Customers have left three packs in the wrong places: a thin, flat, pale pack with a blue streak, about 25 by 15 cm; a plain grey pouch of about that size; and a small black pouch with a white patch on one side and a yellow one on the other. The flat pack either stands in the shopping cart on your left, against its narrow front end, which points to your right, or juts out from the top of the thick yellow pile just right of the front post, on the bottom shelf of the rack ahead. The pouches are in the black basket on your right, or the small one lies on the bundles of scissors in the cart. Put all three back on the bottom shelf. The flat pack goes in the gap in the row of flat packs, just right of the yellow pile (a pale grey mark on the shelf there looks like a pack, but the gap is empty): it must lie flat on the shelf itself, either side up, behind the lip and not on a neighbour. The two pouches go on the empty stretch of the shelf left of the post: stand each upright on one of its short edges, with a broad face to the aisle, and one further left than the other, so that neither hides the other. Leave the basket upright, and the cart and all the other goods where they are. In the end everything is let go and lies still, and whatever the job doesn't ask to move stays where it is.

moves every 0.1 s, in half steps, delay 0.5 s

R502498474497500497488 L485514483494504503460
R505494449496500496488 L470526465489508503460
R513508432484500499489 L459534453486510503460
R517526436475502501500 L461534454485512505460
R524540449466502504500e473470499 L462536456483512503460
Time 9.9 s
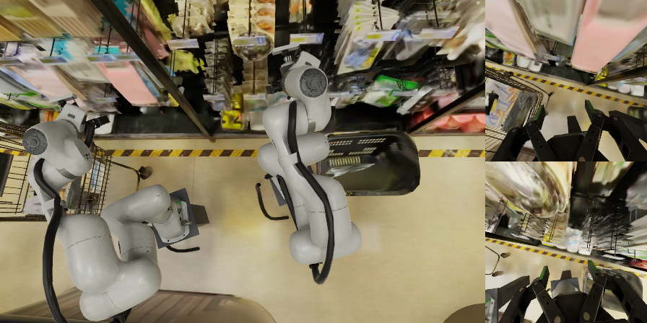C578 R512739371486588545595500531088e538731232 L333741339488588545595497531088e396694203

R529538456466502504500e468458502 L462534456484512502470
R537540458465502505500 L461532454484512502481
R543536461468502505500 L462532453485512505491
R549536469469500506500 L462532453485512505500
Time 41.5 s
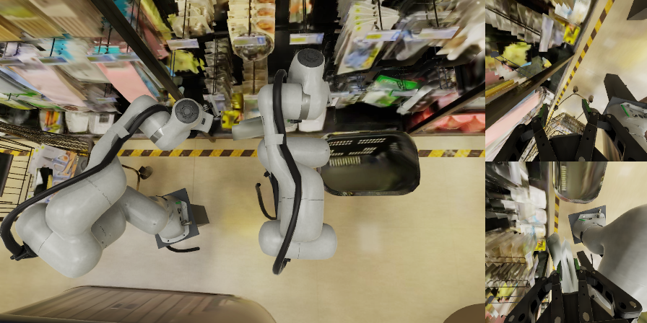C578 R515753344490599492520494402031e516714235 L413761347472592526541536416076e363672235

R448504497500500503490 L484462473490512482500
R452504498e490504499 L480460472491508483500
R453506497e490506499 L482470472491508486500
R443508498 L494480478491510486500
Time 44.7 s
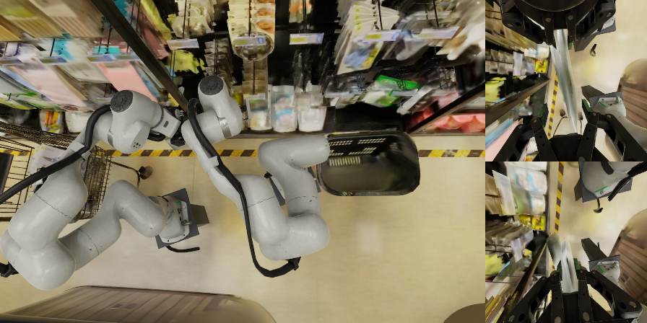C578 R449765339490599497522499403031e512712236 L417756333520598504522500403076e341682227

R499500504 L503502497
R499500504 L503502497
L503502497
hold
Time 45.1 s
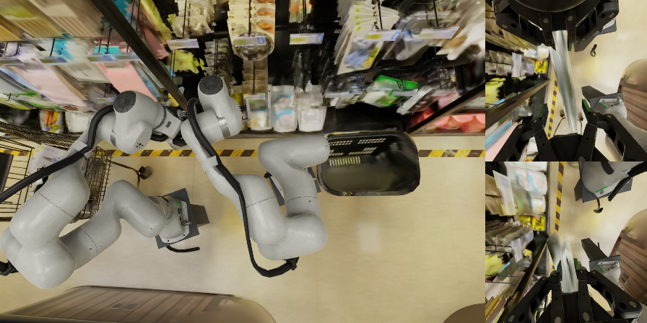C578 R449765339490599497522499403031e511713236 L418757333520598504522500403076e342681228

hold
hold
L500500500500500500460
L500500500500500500460
L500498500500500500460
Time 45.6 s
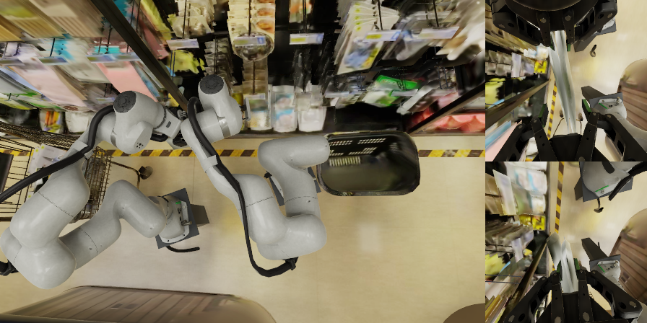C578 R449765340490599497522499402031e511713236 L418757333521598504522499403076e342681228

L500498500500500500460
L500498500500500500460
L500498500500500500460
R501500496 L499498501501500501468
R501500496 L499498501501500501469
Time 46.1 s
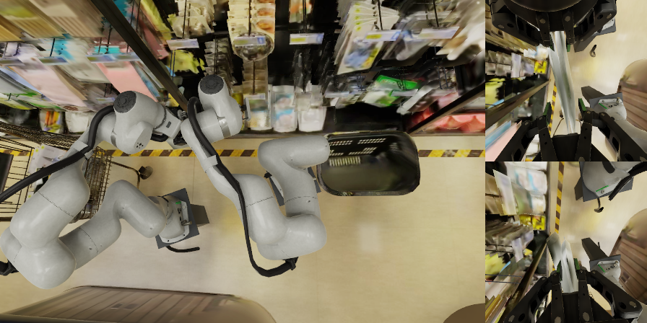C578 R449765340490599497522499402031e511713236 L418757333521598504522499403052e342681228

R501500496 L499498501501500501469
hold
hold
hold
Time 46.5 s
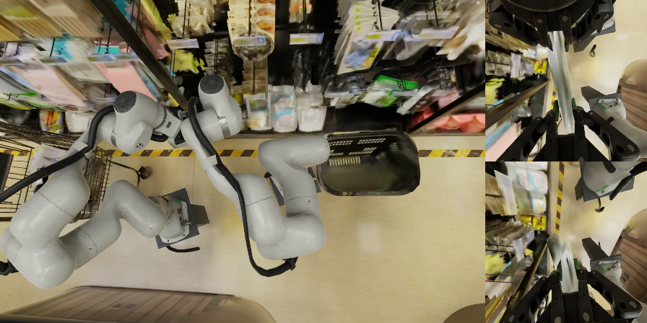C578 R449765340489599498522500402031e510713236 L419757333521598504522499403031e342681228

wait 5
R501500499500498500540
R501500499500498500540 L500498503
R518480501500500500540 L492508500
R537460508503502500536 L486518497500502497490
R543452510503502500527 L472542492497498500490
R536460512501502501519 L466554489493492502490
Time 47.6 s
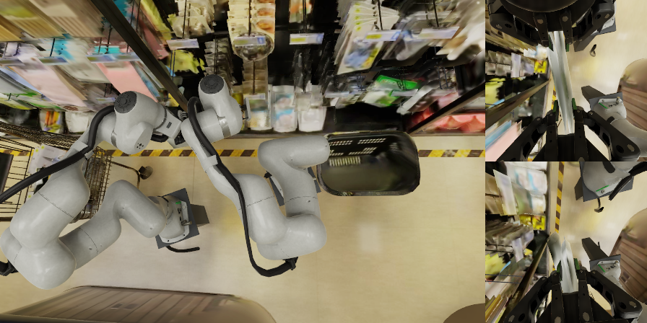C578 R449765340489599497522500403031e511713236 L419757333520598504522500402031e342681227

R519480512501502501510 L463562492489484506490
R507494513 L467558496487478507490
R499504510 L467558499485474510490
R500502511 L467558496485472510490
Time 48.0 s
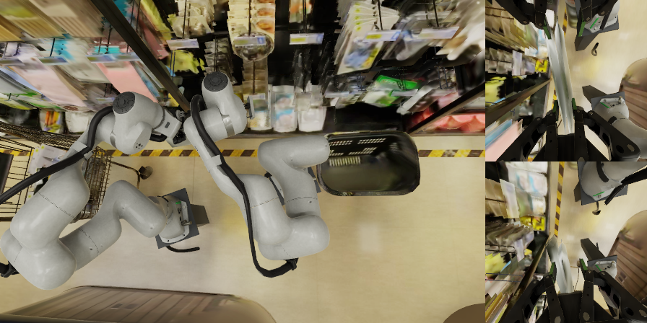C578 R455759339489599497523499403065e512713236 L415761334520598505524500403031e343681227

R500502511 L466560498485472510490
R500502511 L467560496485472510490
R500502511 L467558496483472509490
R499500510 L466558495483472509490
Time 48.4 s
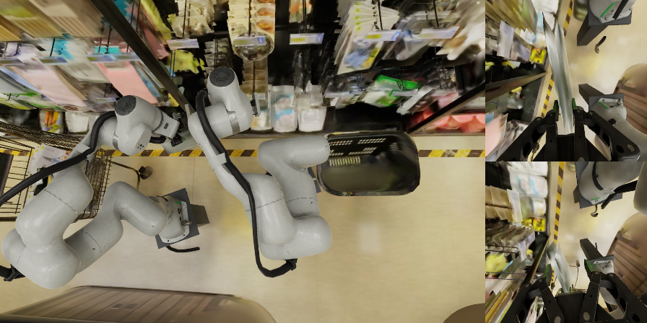C578 R457756339489599496523499403075e513713236 L406773333514599499540494409031e347679228

R499500510e483506498 L466558495483472509490
R499502507e484506499 L467558494486472509490
R499502507 L467558494486472509490
R499502507 L467558491486472509490
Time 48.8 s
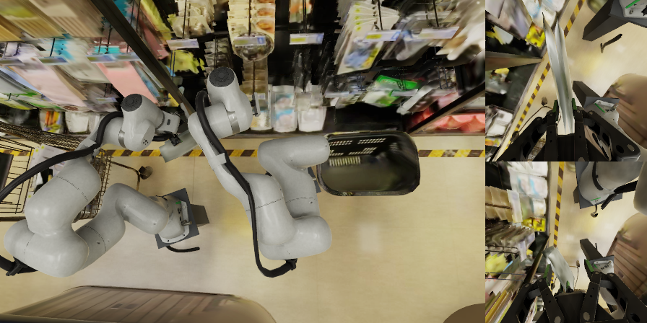C578 R457756339489599496523499403075e513713236 L398786334507599491560488421031e355674235

R499500504 L467558491486472506490
R499500504 L469556492487472505490
R499500504 L467556491487472505490
R499500504 L467558491487474505490
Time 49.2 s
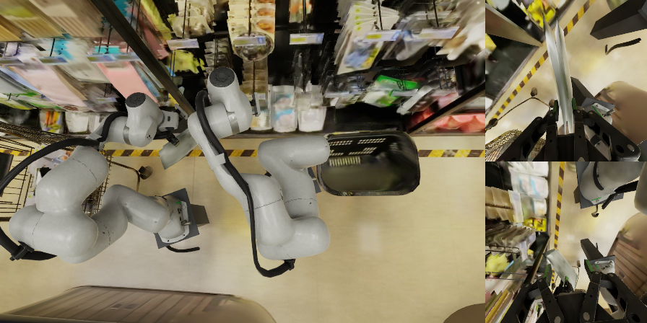C578 R457756340489599497523500403075e512714235 L390798333503598482577486438031e362670246

R499500504 L470558494487474505490
L467558494487472505490
L467556496490472504490
L466556498492472503490
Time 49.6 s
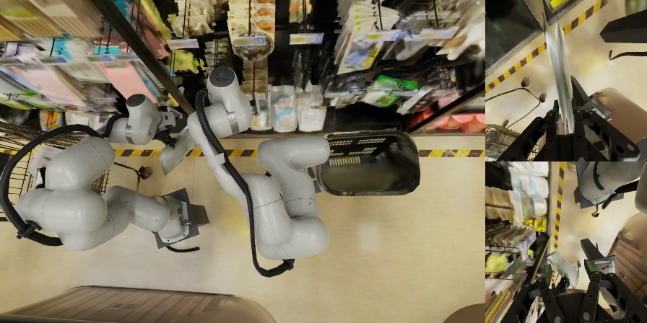C578 R457756340489599497523500403075e512714235 L381810332503597474590486458031e367668260

L467554499492470503490
L468554502490470502490
L468556505493468499490
L468556505496466499490
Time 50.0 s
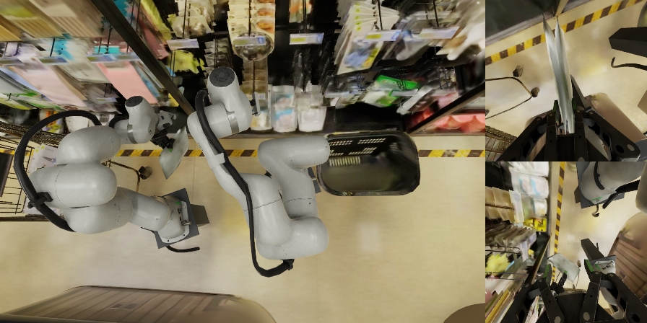C578 R457756340489599497522500403075e511714235 L373822332505595468597488479031e372670275

L468556508497466497490
L475554512498466496490
Re490504499 L479552522500464492490
Re490504499 L482548524501464490490
